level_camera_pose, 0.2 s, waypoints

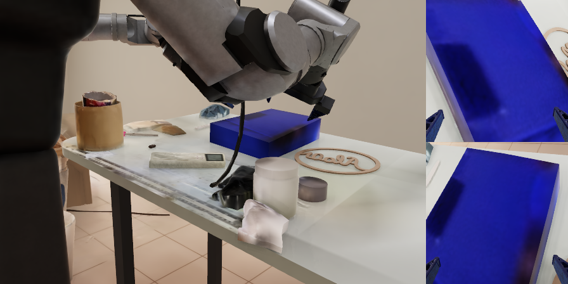R 186 179 954, -1 61 79, 89 37 -27, 103. L 66 178 1061, 78 62 -7, 27 -43 -86, 103. Camera 283, 0 27 96, 100 -1 0
R546545489499561579589537473103 L517545515578562493527457414103

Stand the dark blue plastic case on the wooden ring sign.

L517545515578562493527456414103
